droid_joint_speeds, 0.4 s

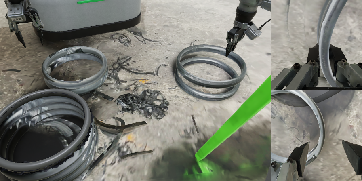R joints -45 18 -36 119 117 -24 55, 236 -290 172, 5 -1 -100, -10 -100 0, 55. L joints -2 -44 86 -50 -124 43 -12, 474 442 83, 0 -2 -100, 19 -98 2, 14. Camera 946 -231 530, -65 32 -68, 43 90 2

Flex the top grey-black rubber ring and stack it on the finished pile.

[0.01, 0.00, -0.01, 0.00, 0.00, 0.01, 0.00, 0.45, 0.02, -0.10, 0.13, 0.18, -0.05, 0.00, 0.17, 1.00]
